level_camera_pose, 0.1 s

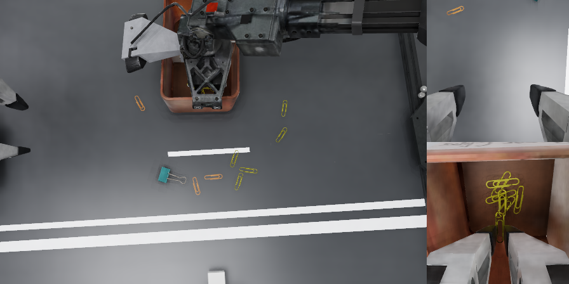R -2 655 254, 2 100 1, 2 -1 100, 5. L -259 530 134, 50 86 6, 14 -1 -99, 56. Camera 714, 1 98 21, 100 -1 0
R500664314502600501502499600005 L435633284550586506514499401056

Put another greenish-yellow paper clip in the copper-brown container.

R499664314501600501501499600000 L435633284550586506514499401057
